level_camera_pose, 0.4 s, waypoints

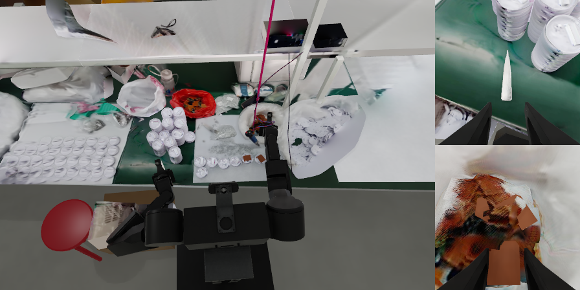R 277 1319 837, 5 76 65, 100 0 -8, 38. L -295 1259 525, -22 74 64, 94 -1 34, 37. Camera 1351, -1 88 48, 100 1 0
R569830459505576565600500492038 L426815381478574564594499534037

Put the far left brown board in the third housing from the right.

R569831459504577564600500493030 L426815381478574564594499534038
